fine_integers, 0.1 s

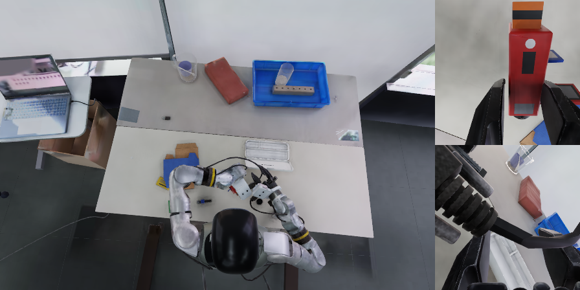R 261 -109 145, 82 51 -27, 53 -49 70, 40. L 222 -11 88, -1 3 -100, -61 80 3, 26. Camera 43 50 1084, 32 0 -95, 3 -100 1
26089,-10943,14504,18538,15021,18014,4027,22183,-1098,8850,10028,-29755,-527,2593

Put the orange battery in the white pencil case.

24493,-9043,13722,15918,16168,18458,3626,23007,-12,9988,12824,-28624,-946,4
